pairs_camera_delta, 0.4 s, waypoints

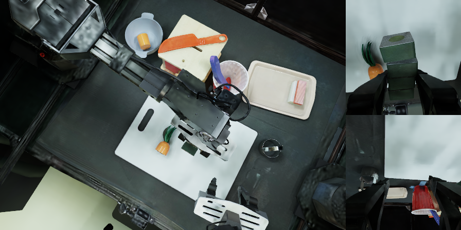R 138 181 564, 15 -25 96, -95 -31 7, 58. L 57 71 587, -2 21 98, 82 56 -10, 37. Camera 705, 0 -16 -99

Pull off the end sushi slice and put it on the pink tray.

R: position x=-56 y=+5 z=+17 rotation rx=+1.1 ry=-0.2 rz=+2.4 grip=+1 | L: position x=+21 y=+23 z=+23 rotation rx=+0.5 ry=-0.4 rz=-1.3 grip=-37
